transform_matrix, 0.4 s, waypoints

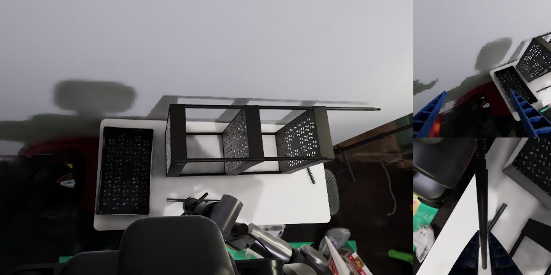R 165 -128 99, 8 25 -96, 82 53 21, 12. L 243 420 545, 77 -30 -56, -37 -93 -2, 101. Camera 147 1 1196, 26 -18 -95, -3 -98 18
right matrix: -0.565 0.821 0.078 0.165 0.808 0.531 0.255 -0.128 0.168 0.207 -0.964 0.099; gripper: 0.012
left matrix: 0.513 -0.373 0.773 0.243 -0.221 -0.928 -0.301 0.420 0.830 -0.017 -0.558 0.545; gripper: 0.101

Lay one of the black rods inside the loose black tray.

right matrix: -0.804 0.560 0.201 0.182 0.577 0.649 0.496 0.012 0.147 0.515 -0.845 0.120; gripper: 0.000
